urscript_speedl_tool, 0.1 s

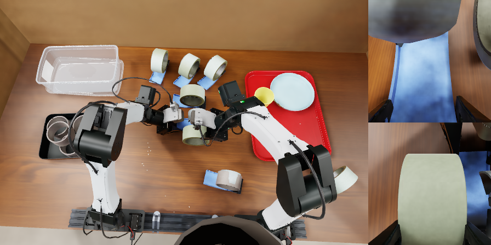R 68 791 301, -52 85 2, 5 0 100, 48. L -22 890 371, 78 63 3, 4 0 -100, 54. Camera 908, 0 92 39, 100 0 0

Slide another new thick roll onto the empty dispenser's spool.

speedl(in_tool([0.008, 0.076, -0.037, 0.01, 0.00, -0.11]), a=5) # right
rq_move(245) # right
speedl(in_tool([0.000, 0.000, 0.000, 0.00, 0.00, 0.00]), a=5) # left
rq_move(218) # left
